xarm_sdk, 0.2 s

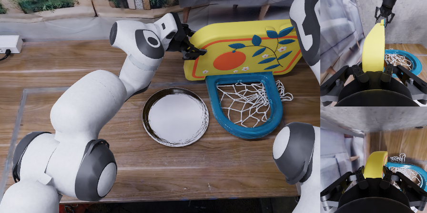R 791 -558 293, 40 0 -92, -92 -2 -40, 62. L 779 -206 250, 26 -85 -46, -97 -23 -12, 62. Camera 86 -37 1042, 49 -2 -87, -4 -100 0
right.set_servo_cartesian([791.2, -558.0, 293.4, -156.6, -0.5, -88.8])
right.set_gripper_position(616)
left.set_servo_cartesian([778.5, -205.6, 249.7, -165.4, -61.4, -89.6])
left.set_gripper_position(621)

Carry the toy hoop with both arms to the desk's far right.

right.set_servo_cartesian([801.2, -564.0, 269.5, -155.9, -0.2, -88.5])
right.set_gripper_position(236)
left.set_servo_cartesian([795.9, -214.9, 226.9, -164.1, -61.9, -88.8])
left.set_gripper_position(248)
